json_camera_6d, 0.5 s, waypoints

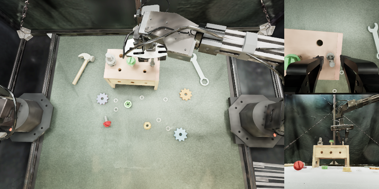R 37 -126 521, 11 3 99, 99 -3 -11, 30. L -362 36 405, 24 26 94, 3 -97 26, 49. Camera 645, -5 -25 -97
{"right": {"position": [0.037, -0.126, 0.521], "rotation": [-0.025, -0.999, 0.033, 0.993, -0.029, -0.114], "gripper": 0.030}, "left": {"position": [-0.362, 0.036, 0.405], "rotation": [-0.970, 0.035, 0.241, 0.029, -0.966, 0.256], "gripper": 0.049}}

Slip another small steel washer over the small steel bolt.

{"right": {"position": [0.058, -0.078, 0.458], "rotation": [-0.264, -0.964, 0.031, 0.964, -0.265, -0.023], "gripper": 0.031}, "left": {"position": [-0.362, 0.037, 0.405], "rotation": [-0.970, 0.034, 0.242, 0.030, -0.966, 0.256], "gripper": 0.049}}
